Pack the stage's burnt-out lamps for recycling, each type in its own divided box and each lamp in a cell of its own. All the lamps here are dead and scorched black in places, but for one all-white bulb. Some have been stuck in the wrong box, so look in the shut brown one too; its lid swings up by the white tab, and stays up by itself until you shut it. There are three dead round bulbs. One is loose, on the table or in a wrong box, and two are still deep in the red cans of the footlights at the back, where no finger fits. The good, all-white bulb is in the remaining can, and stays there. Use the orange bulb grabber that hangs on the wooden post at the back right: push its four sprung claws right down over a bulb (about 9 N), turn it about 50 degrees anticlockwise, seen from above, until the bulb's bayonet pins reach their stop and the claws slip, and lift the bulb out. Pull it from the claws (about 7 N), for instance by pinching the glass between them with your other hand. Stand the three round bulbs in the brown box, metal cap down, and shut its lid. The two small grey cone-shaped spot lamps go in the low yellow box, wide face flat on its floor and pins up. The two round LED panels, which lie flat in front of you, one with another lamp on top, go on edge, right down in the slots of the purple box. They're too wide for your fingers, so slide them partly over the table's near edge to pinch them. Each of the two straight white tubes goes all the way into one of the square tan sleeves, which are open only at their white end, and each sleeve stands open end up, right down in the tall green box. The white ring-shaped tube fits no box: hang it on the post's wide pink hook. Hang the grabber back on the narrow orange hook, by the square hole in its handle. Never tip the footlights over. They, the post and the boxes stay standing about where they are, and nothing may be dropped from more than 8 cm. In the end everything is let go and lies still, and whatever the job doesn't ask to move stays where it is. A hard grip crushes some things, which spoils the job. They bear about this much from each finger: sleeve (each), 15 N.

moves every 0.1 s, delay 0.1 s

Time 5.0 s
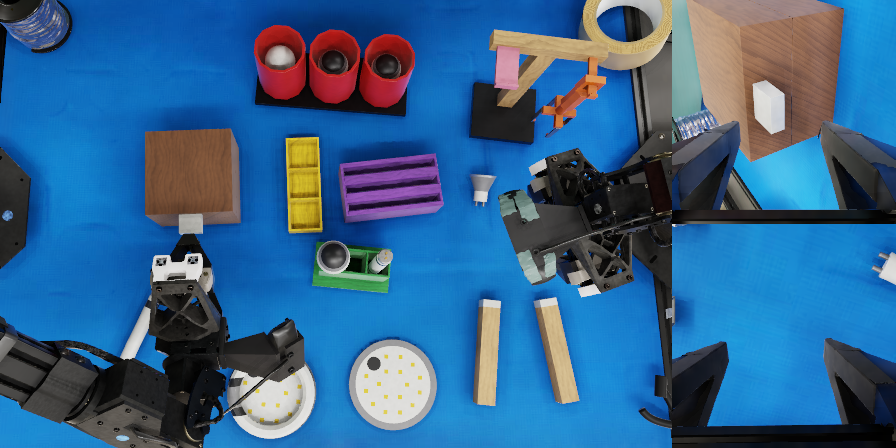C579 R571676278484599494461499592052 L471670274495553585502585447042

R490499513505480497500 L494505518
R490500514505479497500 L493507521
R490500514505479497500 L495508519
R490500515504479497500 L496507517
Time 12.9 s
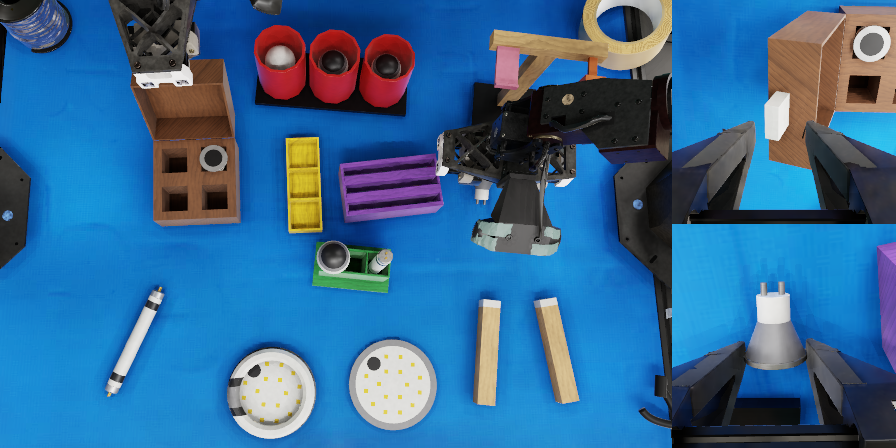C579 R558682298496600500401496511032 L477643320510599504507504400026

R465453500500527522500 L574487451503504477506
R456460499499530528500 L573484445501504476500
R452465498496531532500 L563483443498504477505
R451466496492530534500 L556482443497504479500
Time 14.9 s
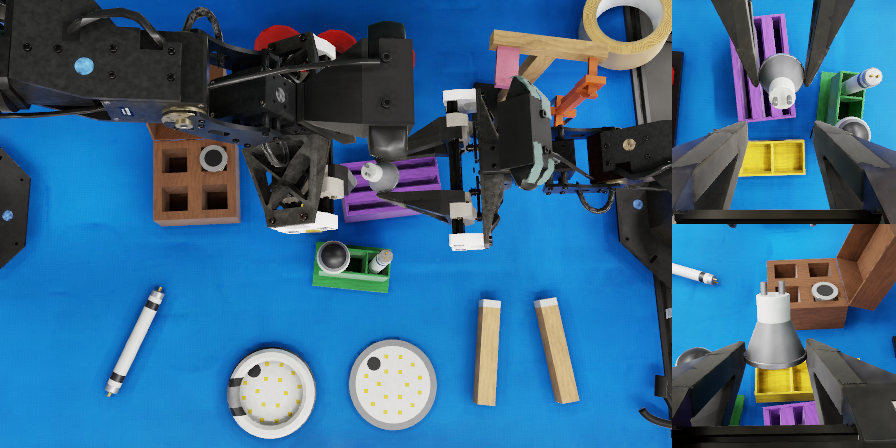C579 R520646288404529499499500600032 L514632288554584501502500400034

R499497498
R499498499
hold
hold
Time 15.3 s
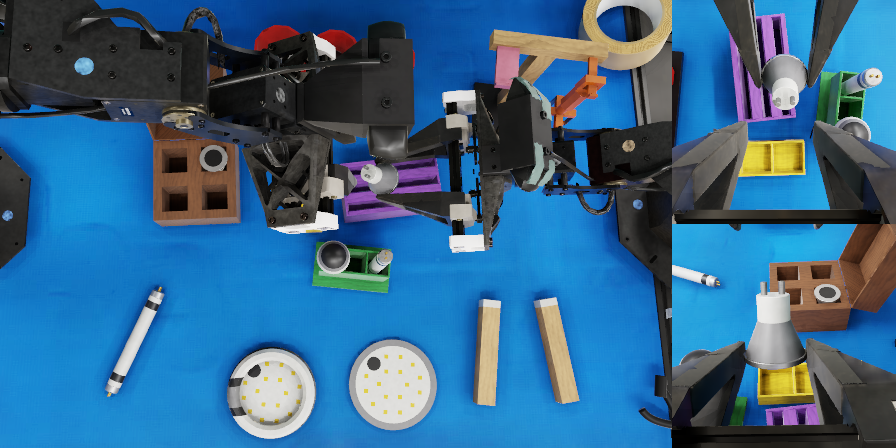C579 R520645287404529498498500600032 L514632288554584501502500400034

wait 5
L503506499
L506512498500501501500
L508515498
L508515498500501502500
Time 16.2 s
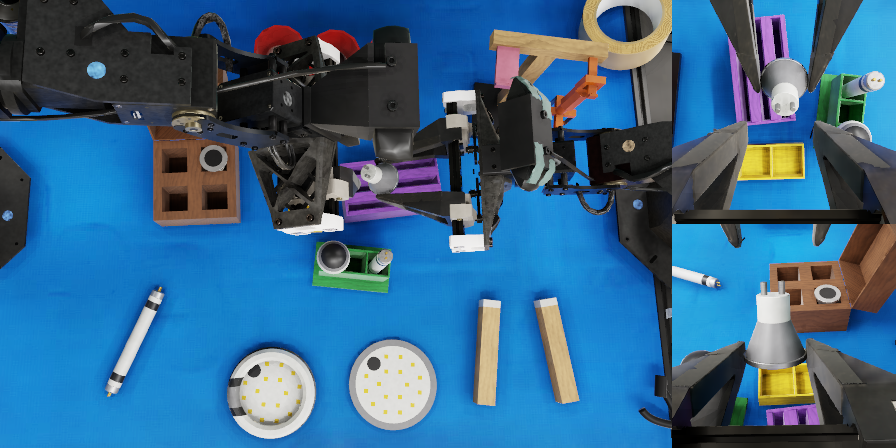C579 R520645287404529498498500600032 L516635288553585501502500400034

L508512497
L507508497
L506505498
L506505498501500499500
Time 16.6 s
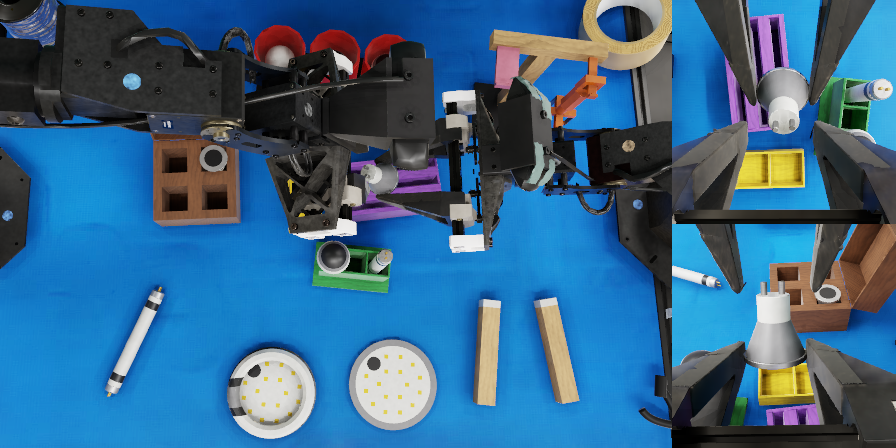C579 R520645287404529498498500600032 L518639288552586501502500400034

L506504498
L506504497
L504502499
L504498499
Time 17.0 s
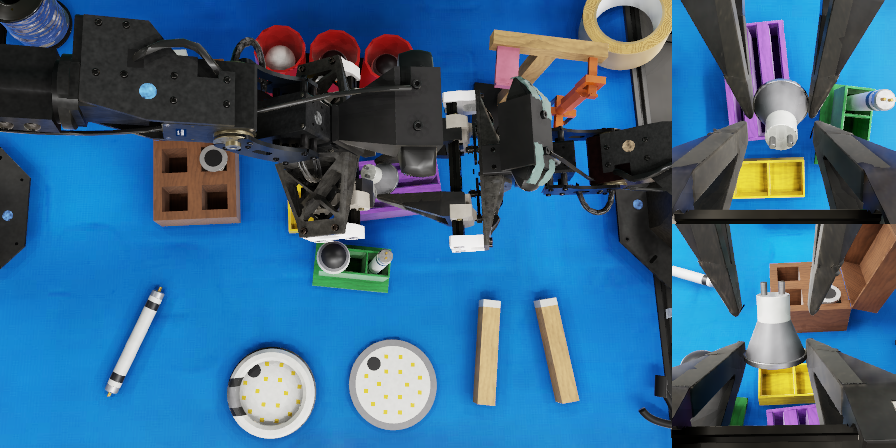C579 R520645287404529498498500600032 L520641288552585501502500400034

L502497499
L501498499
hold
hold
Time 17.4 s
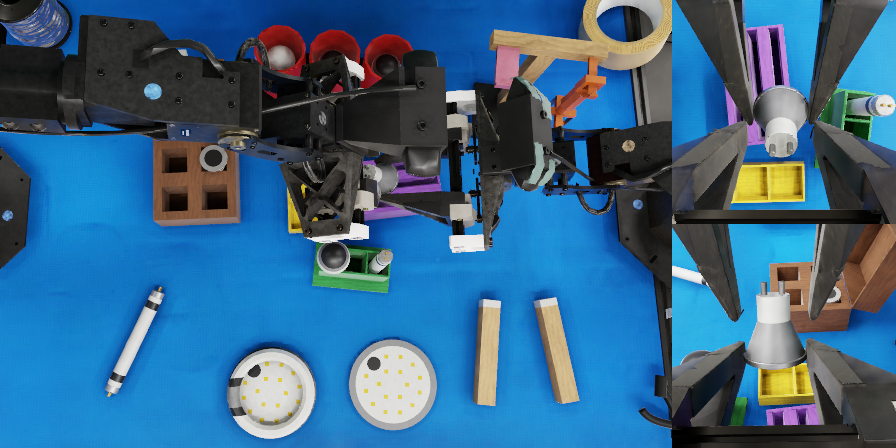C579 R520645287404529498498500600032 L521641288552585502502501400033

L500499499501500499494
L500498499501500499494
L499499499500501499489
L499500499500501500489
L499499500500500500489
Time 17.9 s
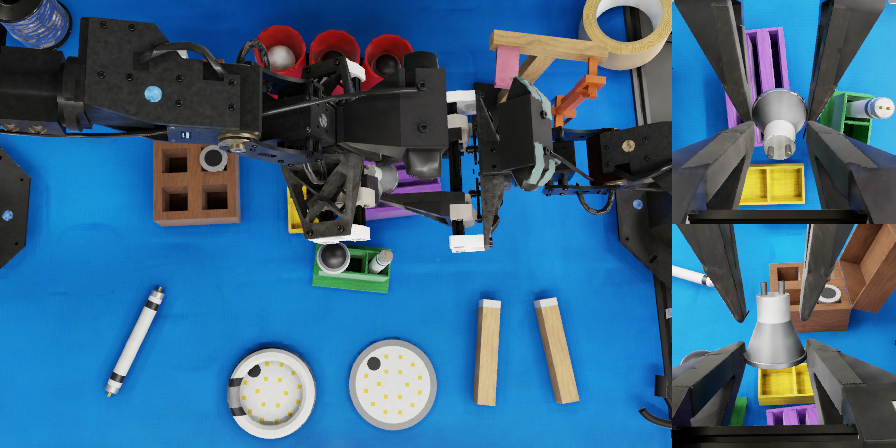C579 R520645287404529498498500600032 L521640288553585502502501400019

L498500501501500500489
L499499501500500500491
L499499500500500500492
L498500500500500500495
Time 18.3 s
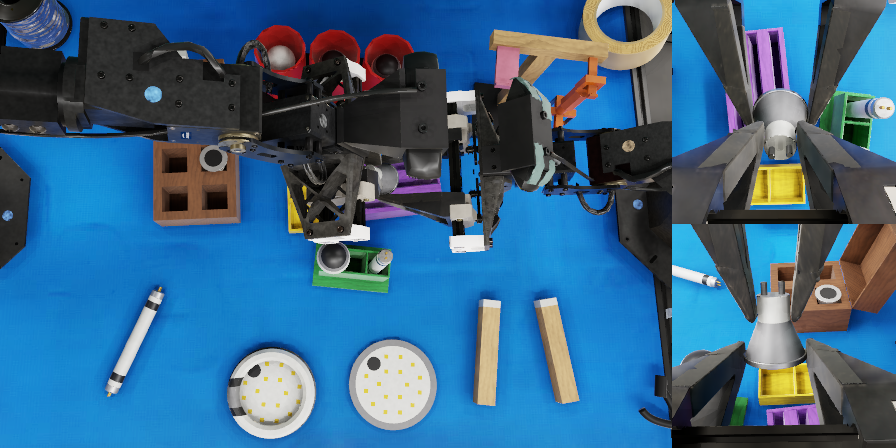C579 R520645287404529498498500600032 L521640288553585502502501400016

L498500500500500500495
L499499500500500500504
hold
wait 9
R500501500500500499516
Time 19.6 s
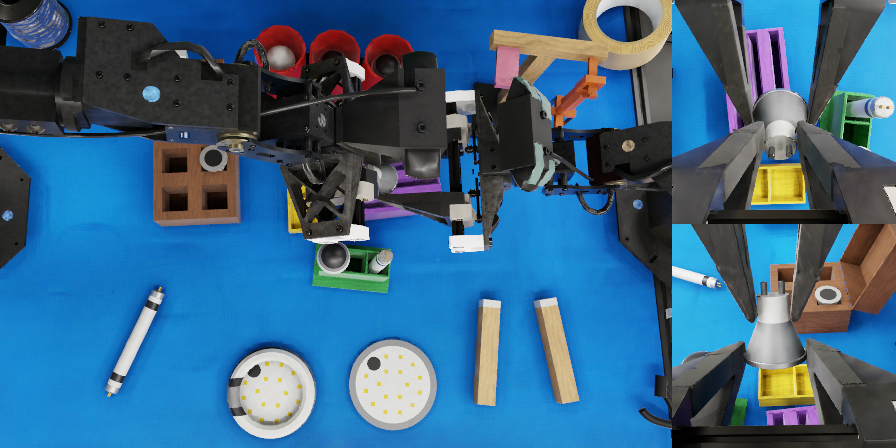C579 R520645287404528498498500600032 L521640288553585502502501400016

R500500500500500500516
R500500500500500500511
hold
hold
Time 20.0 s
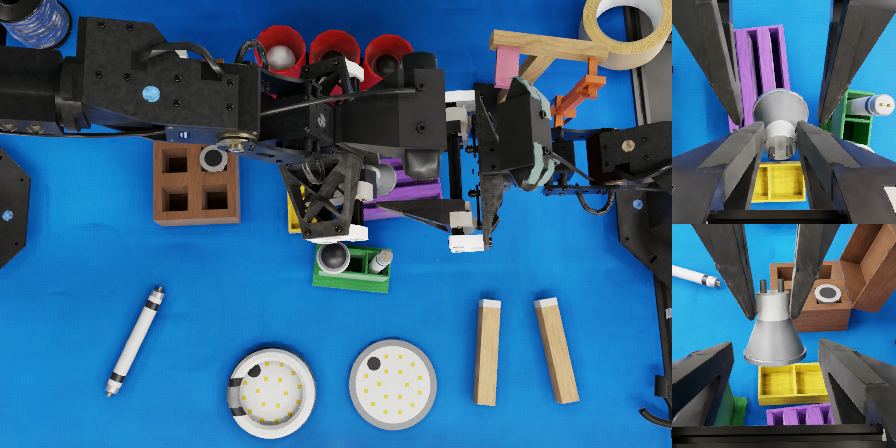C579 R520645287404529498498500600046 L521640288553585502502501400016

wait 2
R510495499 L494499502499498502500
R521490499500500502500 L487498504498495505500
R528490499 L479523510493485515500
R528494500 L476549517490476524500
R519501500500500498500 L471569523489470532500
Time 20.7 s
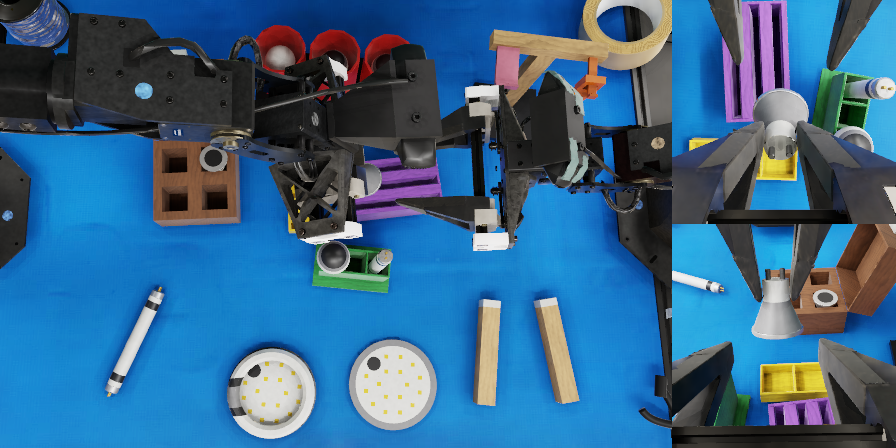C579 R527641287403526498498500600046 L513649290535593502522494403016

R511506500500500496500 L468576525490467534500
R506507500500500497500 L473565520493473527500
R505507500 L480557514496480521500
R504505500 L487542507498490513500
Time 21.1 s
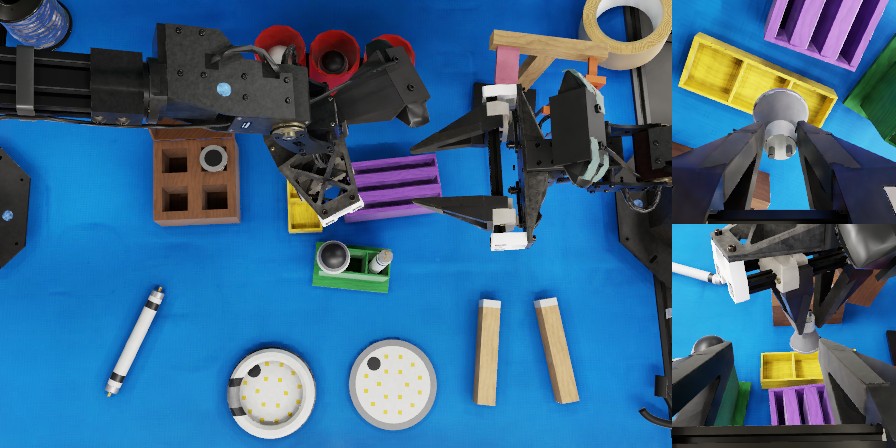C579 R529641287404528498498500600046 L504668296508600501550497414016

R503504500 L491533504499496508500
R503504500 L496521502500498504500
R503504500 L499514503500498502500
R502503500 L500509503
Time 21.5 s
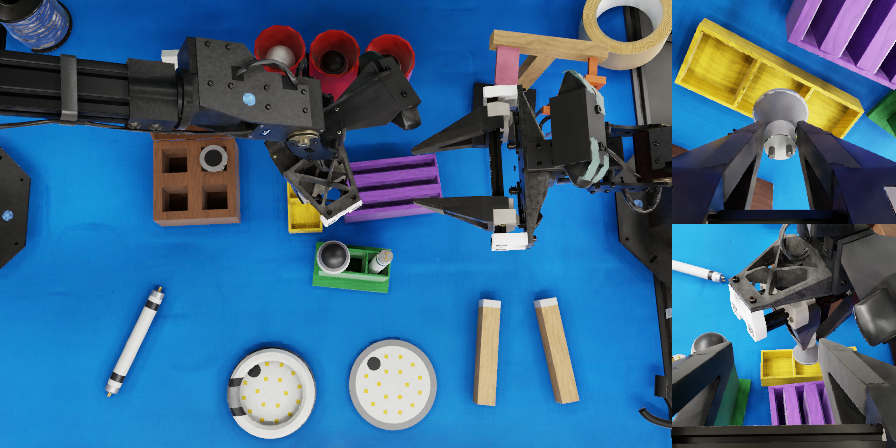C579 R529642287404528498498500600046 L504675296503600500553498415016

L499508503
L497507502
L497507502
L497507502
L498506502
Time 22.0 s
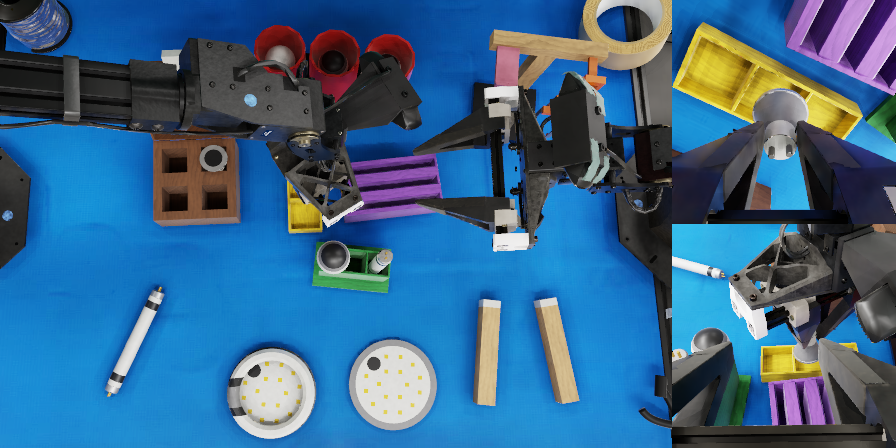C579 R530642287404528498498500600046 L504675296503600500553498415016

L498506502
L498504502
L499501502
hold
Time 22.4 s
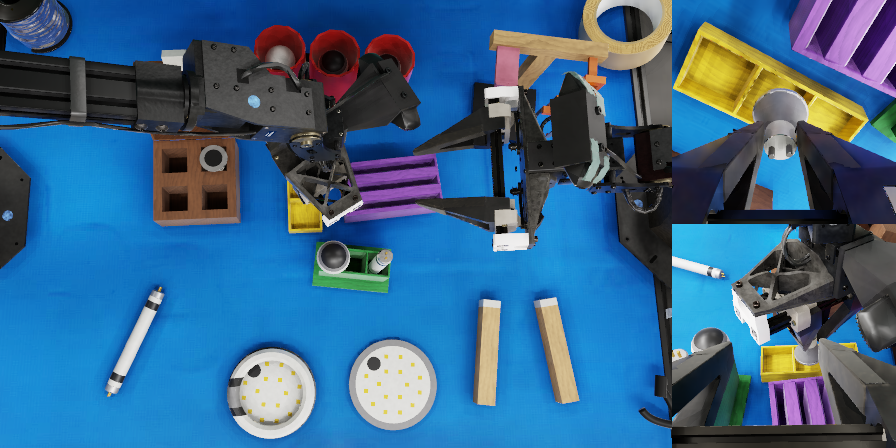C579 R530642287404528498498500600046 L503676296502600500554499416016

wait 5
L501500501
L501500502
hold
L502499501
L502498500
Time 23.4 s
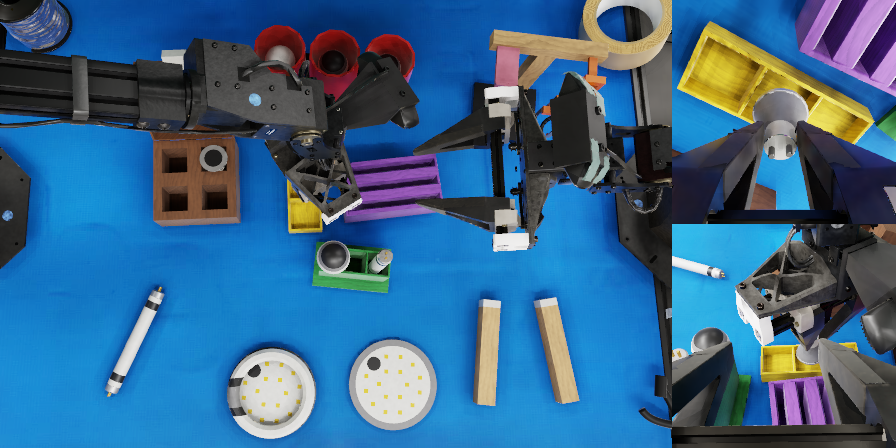C579 R530643287404528498498500600046 L503677297501600500554500416016

L502498500
L503498500
L503498500
hold
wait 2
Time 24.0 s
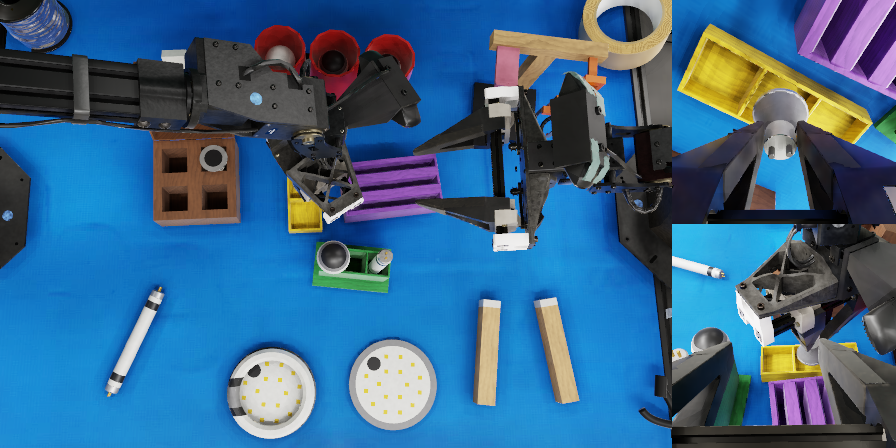C579 R530643287404528498498500600046 L504676297502600500554499416016

hold
L499503500
L498506500500501501500
L498506500
L496508500
L496509500500500502500
L496508499
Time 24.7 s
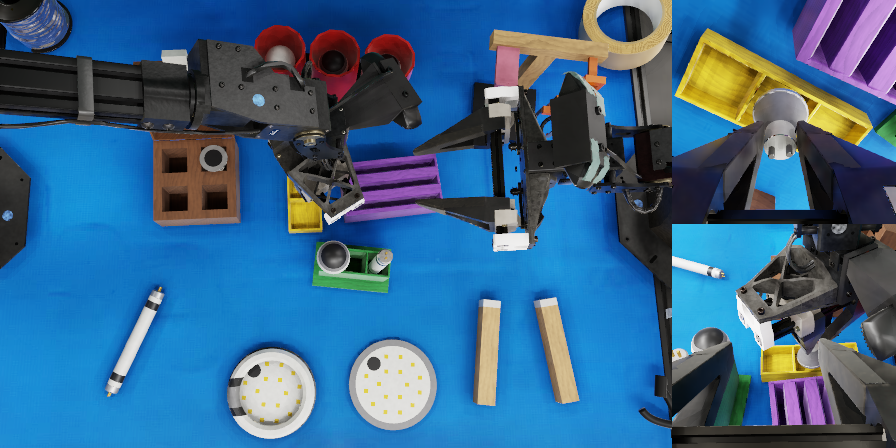C579 R530643287404528498498500600046 L504678297501600500554500416016

L495509499500500503500
L495510499500500503500
L495508499
L495508499
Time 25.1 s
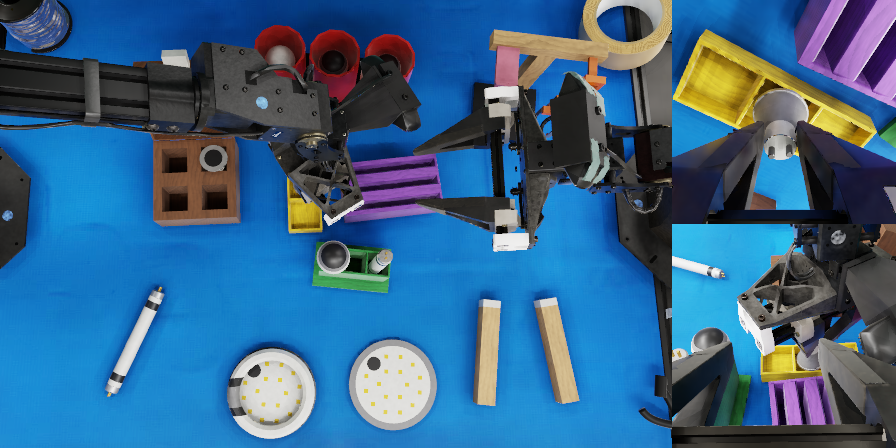C579 R530643287404528498498500600046 L503679297500600500554500416016

L495508499
L495508499
L495508499
L496507499
L496507499
L495508499
L496507499
L496507499
L496507499
L496507500
L496507499
L496507499
L496507499
L496507500
L496507499
L496507499
L496507499
L496507499
L497503499
L497500499
L498496500
L498493499
L502491499500500498500
L504491499500500496500
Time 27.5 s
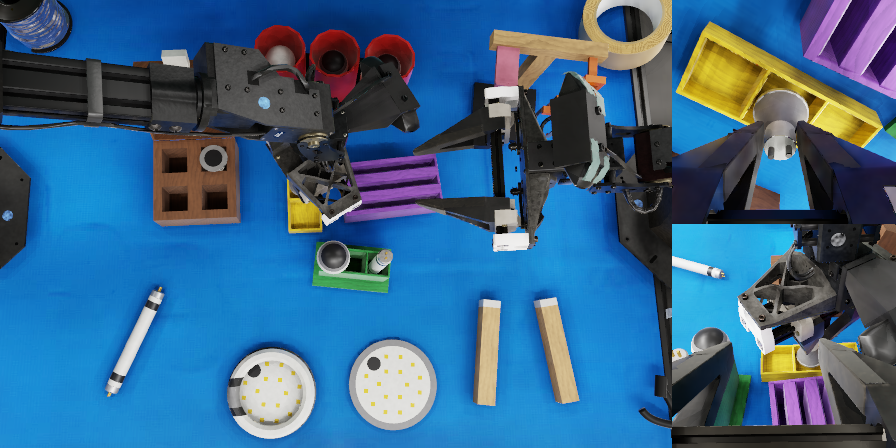C579 R530643287404528498498500600046 L503679297498600500554501416016

L504491499500500496500
L502491499
L501491499
L501490499
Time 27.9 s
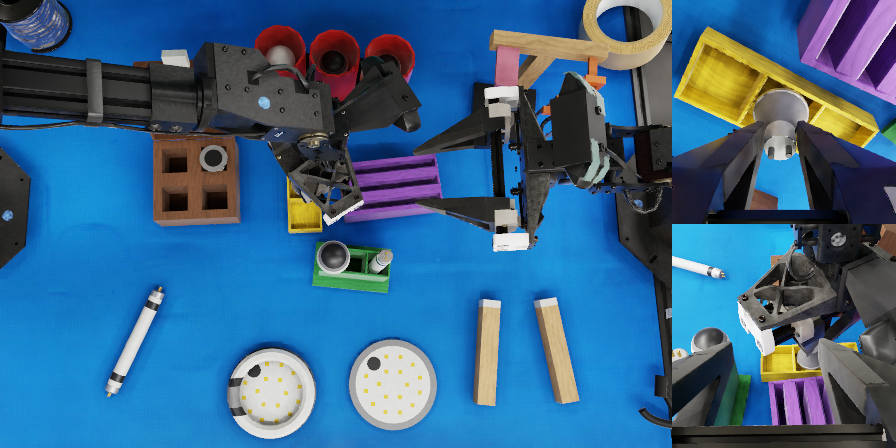C579 R530643287404528498498500600046 L503679297499600500554501416016

L501491499
L501493499
L500497500
hold
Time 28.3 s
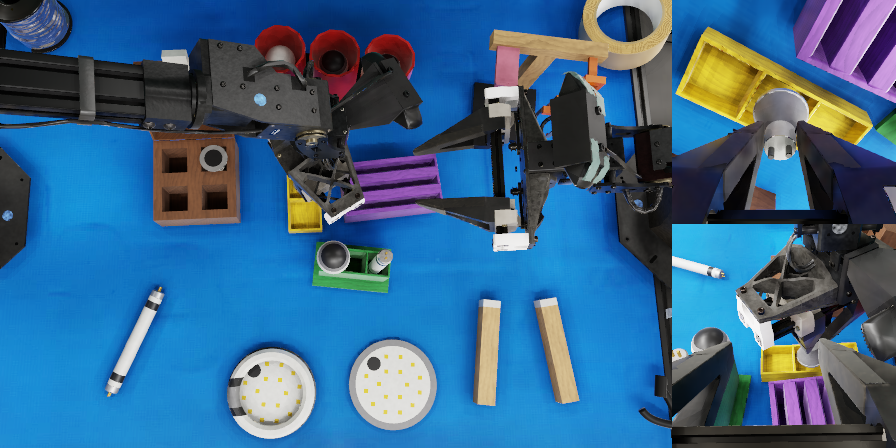C579 R530643287404528498498500600046 L504677297501600500554500416016

hold
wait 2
L499503500
L498505500500501502500
L498507500
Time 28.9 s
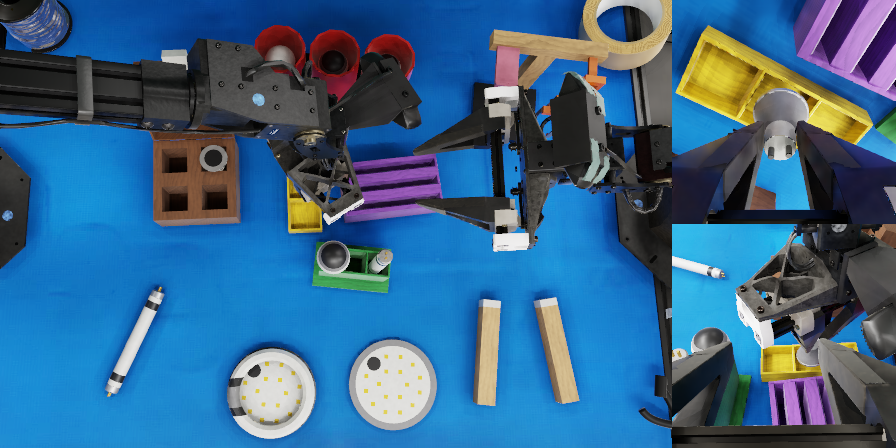C579 R530643287404528498498500600046 L503677297501600500554500416016

L498509500500500503500
L498511500500500503500
L497514499500500504500
L497513499500500504500
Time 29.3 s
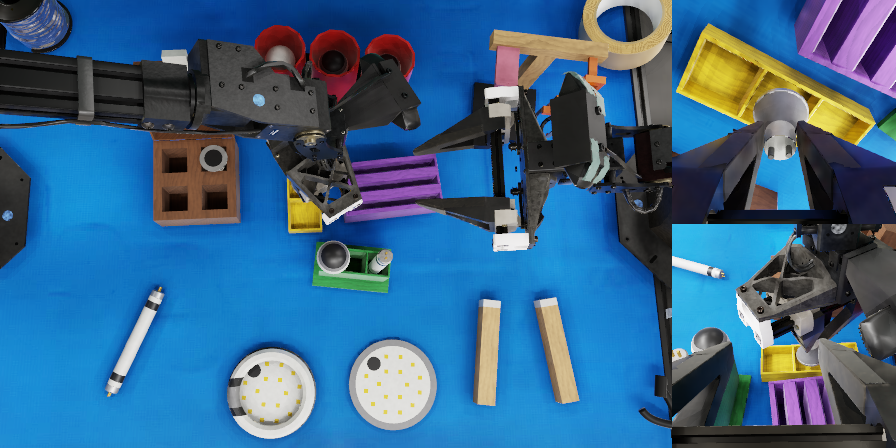C579 R530643287404528498498500600046 L503678297500600500553500415016

L498511500
L499509500
L499509500
L499508500
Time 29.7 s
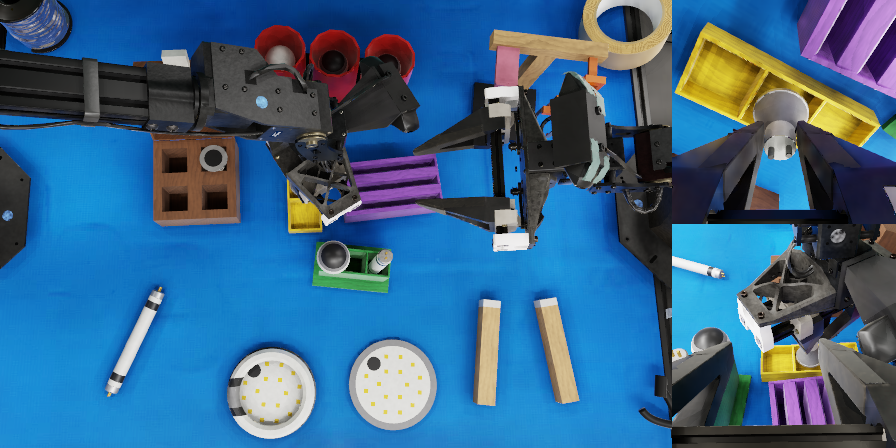C579 R530643287404528498498500600046 L503679297499600500553501415016

L499508500
L500506500
L501503501
hold
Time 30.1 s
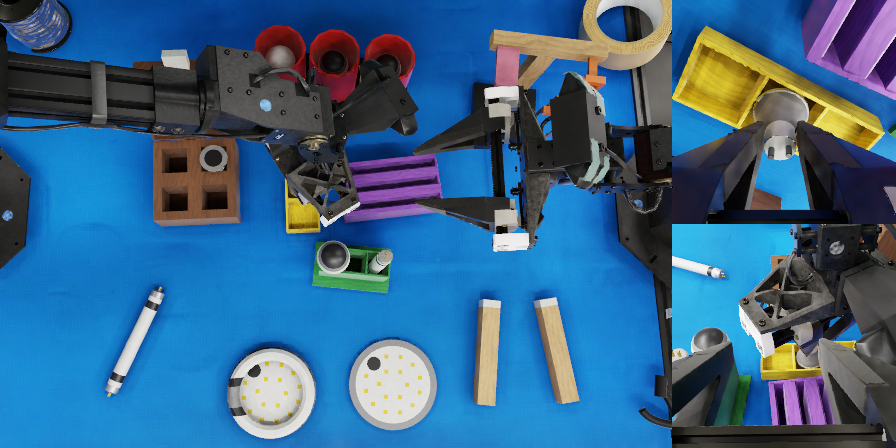C579 R530643287404528498498500600046 L502681297496600500553502415016

L502499500
L502499500
hold
hold
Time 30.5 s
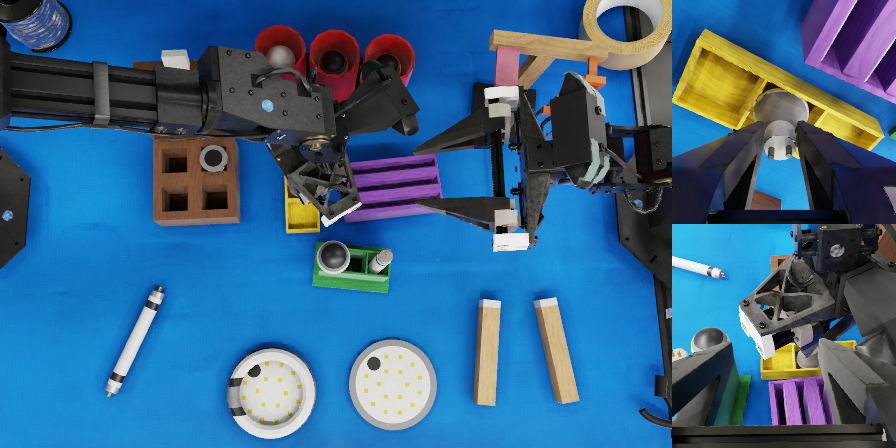C579 R530643287404528498498500600046 L502681297497600500553502415016

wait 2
L500502500
L499505500
L499506500499500501500
L498507499
L498506499
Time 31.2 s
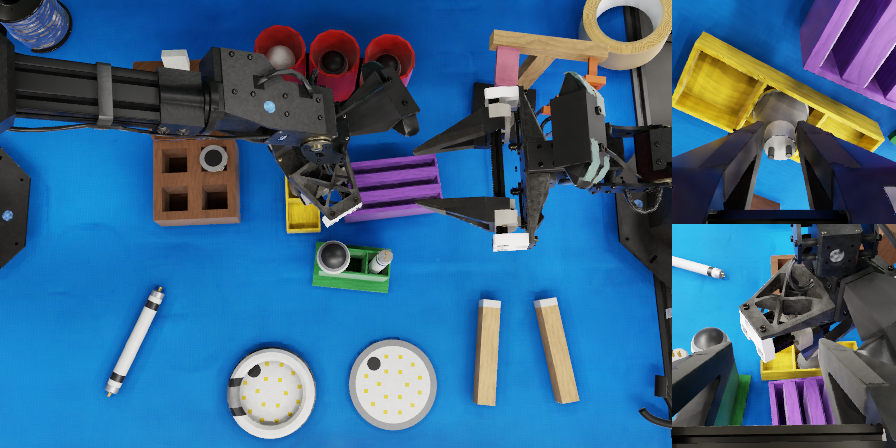C579 R530643287404528498498500600046 L502682297496600500553502415016

L499502499
L499501499499500500517
L499501499499500500517
L499501500499500500512
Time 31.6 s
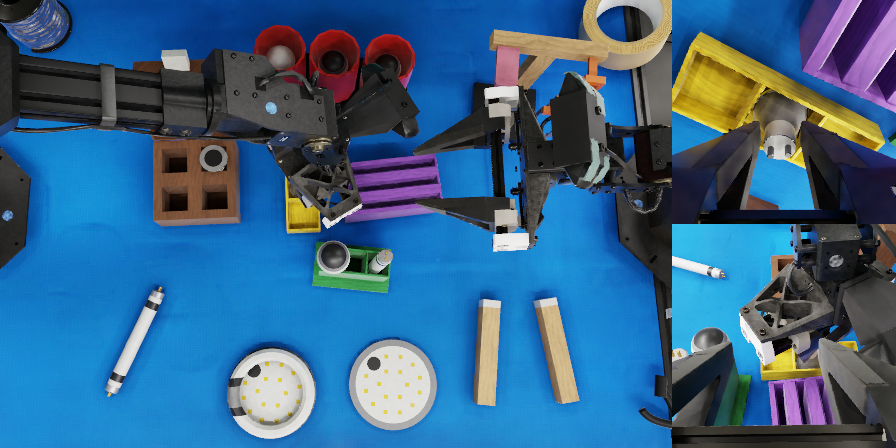C579 R530643287404528498498500600046 L502683297496600499554501416031

hold
hold
L498501501
L498501501
